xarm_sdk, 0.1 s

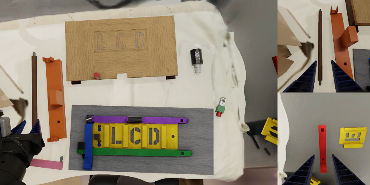R 420 -461 70, 14 -1 -99, 26 -97 4, 44. L 286 286 40, 65 0 -76, 6 -100 5, 37. Camera 304 1 749, 10 -3 -100, 0 -100 3
right.set_servo_cartesian([419.8, -461.1, 70.5, 177.4, -7.6, 15.1])
right.set_gripper_position(360)
left.set_servo_cartesian([285.7, 286.1, 40.0, 176.3, -40.7, 6.1])
left.set_gripper_position(306)

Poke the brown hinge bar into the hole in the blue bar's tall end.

right.set_servo_cartesian([419.5, -461.0, 70.2, 177.4, -7.5, 15.3])
right.set_gripper_position(359)
left.set_servo_cartesian([289.4, 292.5, 33.6, 178.1, -42.8, 4.8])
left.set_gripper_position(297)
